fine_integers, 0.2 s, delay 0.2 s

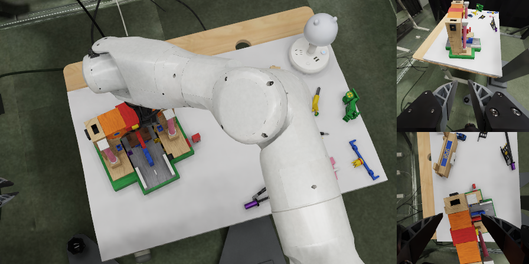R 498 -31 265, 10 -19 -98, -99 5 -11, 79. L 389 327 222, 15 -61 -78, -97 -24 0, 21. Camera 83 -37 1230, 31 -8 -95, -26 -96 0
49817,-3094,26492,21028,-22311,3266,7876,38948,32657,22200,20659,-16248,7265,2141

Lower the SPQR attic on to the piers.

49977,-8441,26512,19094,-24768,2960,7960,38946,32656,22200,20661,-16245,7262,2199
